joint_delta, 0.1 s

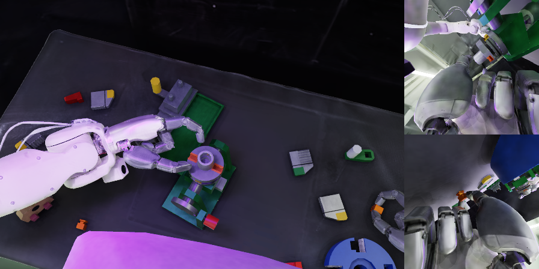R joints 36 -73 19 80 -73 -22 17, 428 -343 19, 30 65 -70, -91 42 0, 12, tips -40 -83 195, -38 -102 196, -21 -75 99, -2 -79 92, 15 -87 82. L joints 47 -58 19 95 -67 -2 29, 401 76 185, -19 -95 -27, 98 -20 0, 45, tips -51 70 199, -49 126 200, -20 75 102, 0 77 96, 19 83 84. Camera 187 3 796, 38 9 -92, 24 -97 0

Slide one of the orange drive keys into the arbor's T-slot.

R505472503548500503474488l500500500 L500500500500500500500502t500500500i500499500m500500500r500500500
